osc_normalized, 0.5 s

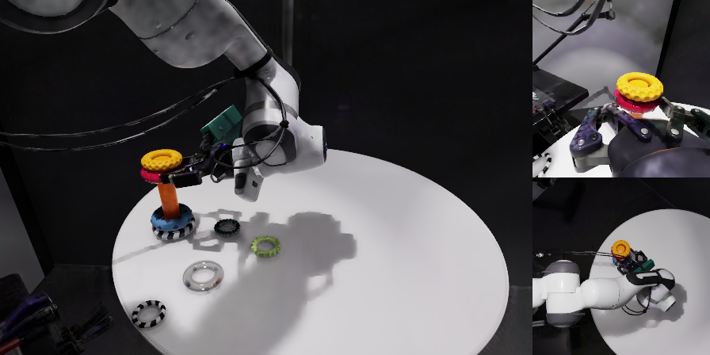R 515 170 170, -50 82 -27, 86 52 -3, 82. Camera 184 -485 537, 60 64 -48, 72 -69 -1

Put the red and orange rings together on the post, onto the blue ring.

[-0.007, 0.002, -0.365, 0.005, 0.005, -0.012, -0.63]
